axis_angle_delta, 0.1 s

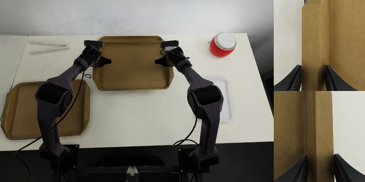R 497 -198 92, 40 -9 -91, 7 -99 13, 32. L 473 204 93, 35 15 -93, 6 -99 -13, 31. Camera -12 -13 942, 36 -1 -93, 3 -100 2

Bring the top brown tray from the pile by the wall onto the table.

right position: -3.8 -0.6 -0.3; rotation: -0.64 -0.73 0.25 0.5; gripper: 0.1
left position: -3.8 -0.5 -0.2; rotation: 0.52 -0.65 -0.55 0.6; gripper: 0.1
